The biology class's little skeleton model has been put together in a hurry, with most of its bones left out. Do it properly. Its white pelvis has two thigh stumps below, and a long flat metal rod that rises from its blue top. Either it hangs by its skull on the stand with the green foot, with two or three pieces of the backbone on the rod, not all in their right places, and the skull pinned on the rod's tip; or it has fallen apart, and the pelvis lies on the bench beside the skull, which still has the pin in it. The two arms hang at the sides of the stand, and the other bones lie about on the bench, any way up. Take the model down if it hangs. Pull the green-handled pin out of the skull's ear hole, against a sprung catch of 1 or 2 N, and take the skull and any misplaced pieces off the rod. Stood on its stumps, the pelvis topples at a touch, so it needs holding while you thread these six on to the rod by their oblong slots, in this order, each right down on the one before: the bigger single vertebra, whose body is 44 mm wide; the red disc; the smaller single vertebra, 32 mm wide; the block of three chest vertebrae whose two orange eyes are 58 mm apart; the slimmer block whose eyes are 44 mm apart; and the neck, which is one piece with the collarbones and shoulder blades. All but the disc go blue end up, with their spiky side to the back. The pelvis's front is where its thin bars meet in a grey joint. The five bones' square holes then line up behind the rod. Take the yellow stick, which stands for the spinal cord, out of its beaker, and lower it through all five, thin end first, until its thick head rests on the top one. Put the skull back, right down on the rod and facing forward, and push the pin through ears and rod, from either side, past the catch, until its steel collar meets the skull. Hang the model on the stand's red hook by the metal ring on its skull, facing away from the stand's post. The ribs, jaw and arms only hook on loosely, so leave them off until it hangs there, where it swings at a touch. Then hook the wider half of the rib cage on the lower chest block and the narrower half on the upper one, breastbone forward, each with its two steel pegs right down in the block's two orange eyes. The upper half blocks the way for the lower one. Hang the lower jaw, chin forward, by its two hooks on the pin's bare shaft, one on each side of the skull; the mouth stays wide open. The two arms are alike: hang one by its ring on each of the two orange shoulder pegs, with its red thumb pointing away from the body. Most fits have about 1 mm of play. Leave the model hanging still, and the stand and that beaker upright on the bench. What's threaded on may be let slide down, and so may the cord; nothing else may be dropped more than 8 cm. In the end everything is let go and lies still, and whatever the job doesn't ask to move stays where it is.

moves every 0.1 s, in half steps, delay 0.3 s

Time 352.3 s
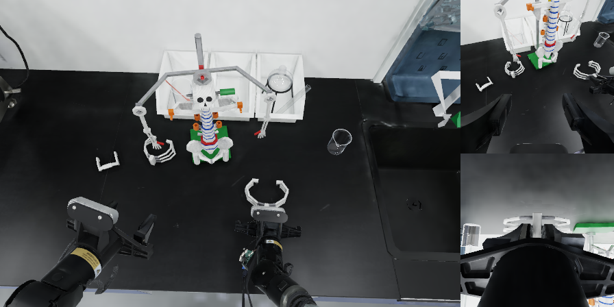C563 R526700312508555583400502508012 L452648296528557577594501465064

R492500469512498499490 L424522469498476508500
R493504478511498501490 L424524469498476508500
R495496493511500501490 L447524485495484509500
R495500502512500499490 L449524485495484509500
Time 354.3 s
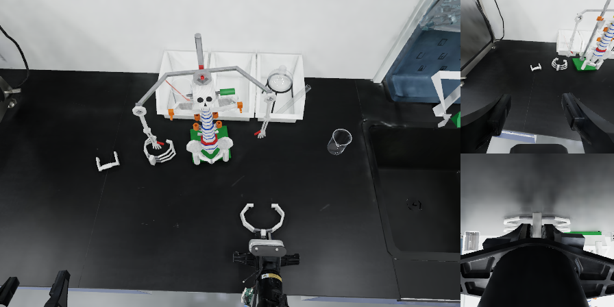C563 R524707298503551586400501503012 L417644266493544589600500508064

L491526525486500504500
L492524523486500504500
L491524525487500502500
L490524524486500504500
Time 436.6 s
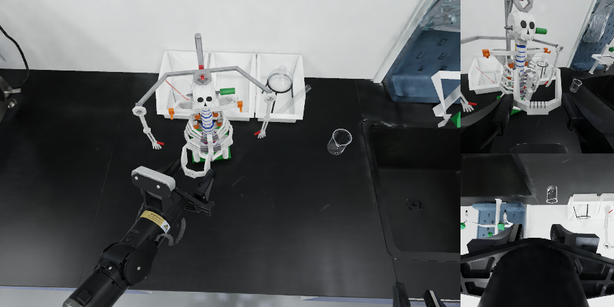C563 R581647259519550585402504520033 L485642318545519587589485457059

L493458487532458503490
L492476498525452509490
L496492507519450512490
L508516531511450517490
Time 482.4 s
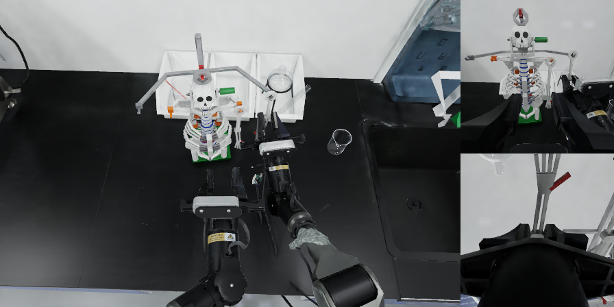C563 R526659363488472595401502488016 L498645317501507600600500499037

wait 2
R497498501
R497498501
R495498497
R490496493
R489494490
R491494486
R494494486502498501490
R497494485
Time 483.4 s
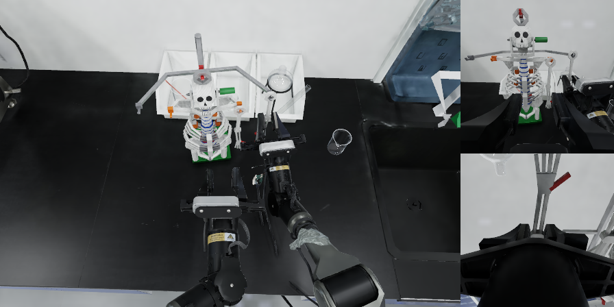C563 R526659363487473595401503488016 L498645317501507600600500499037

R496494486
R494492486
R492492485
R492492485
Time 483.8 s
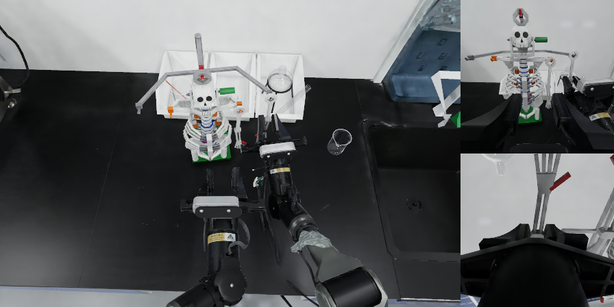C563 R526659361487474596401504488016 L498645317501507600600500499037

R494496490
R497500496499500502490
R496502498
R496504498
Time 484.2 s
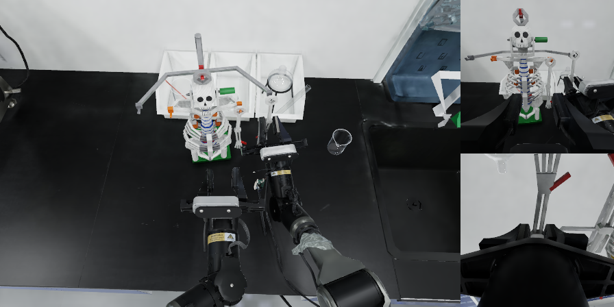C563 R526658360487473596401504488016 L498645317501507600600500499037

R496506498
R496508500
R496508500
R496506500
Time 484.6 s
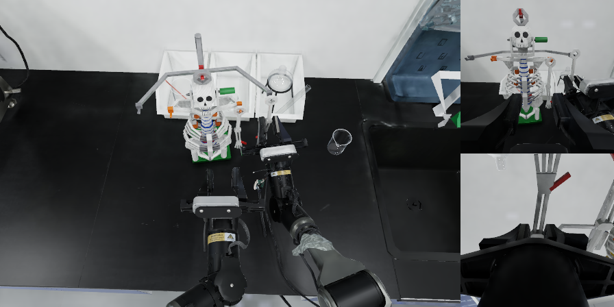C563 R526657359487473595401504488016 L498645317501507600600500499037

R497506501
R499506502
R502506501
R500504500
hold
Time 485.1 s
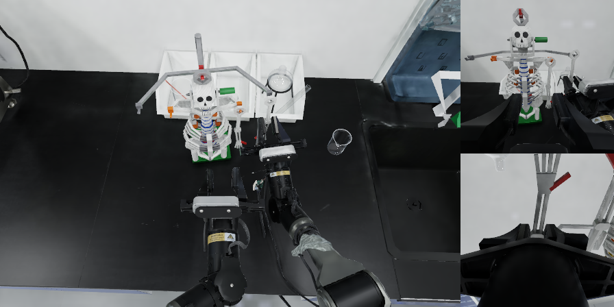C563 R525658359487473595401504487016 L498645317501507600600500499037

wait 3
L510486494504514493500
L523470487507526486500
L534462477508538484500
L539456469509544482500
L538462461506546485500
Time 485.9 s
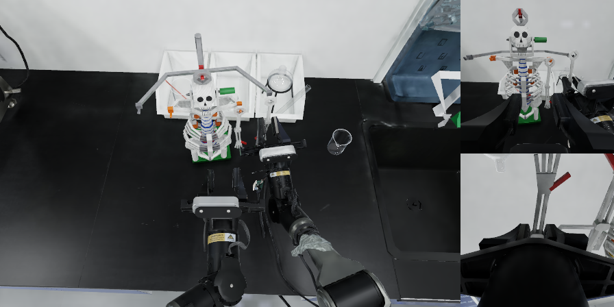C563 R525658359487474596401503488016 L499645317504506600600498496037

L538468459501546485500
L535476455496546486500
L532482451492546489500
L529492450488544493500
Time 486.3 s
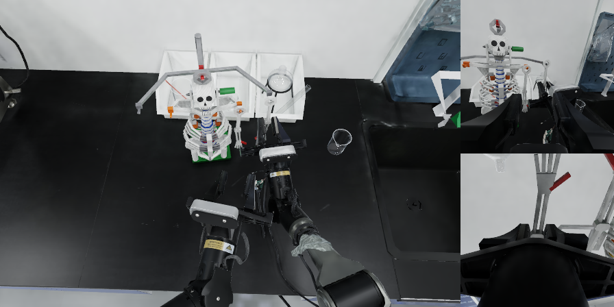C563 R525658359487474596401503488016 L506640312525501597596490475037

L527498449486542497500
L522504450481540501500
L518506453478536504500
L512510461472532510495
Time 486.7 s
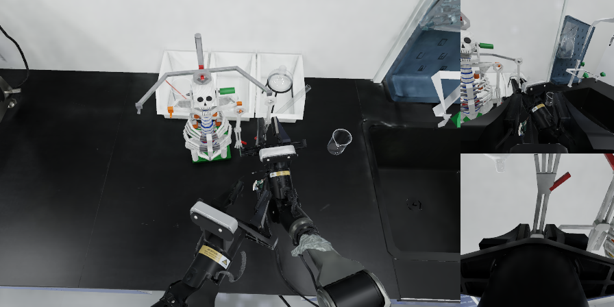C563 R525658359487474596401503488017 L514637303554503584583483447037

L507510470470528514495
L498502487470520518495
L490494502469512520500
L475488521470500523500
